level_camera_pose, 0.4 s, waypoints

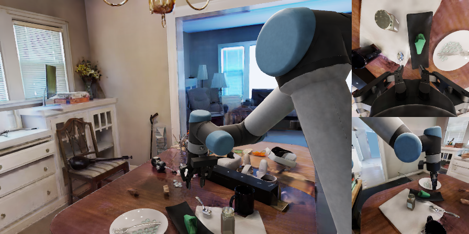R 62 434 858, -7 98 18, -96 -1 -27, 46. Camera 595, -1 18 98, 100 3 0
R515609464493598518404499473046

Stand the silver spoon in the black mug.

R523630499503598483402500482046
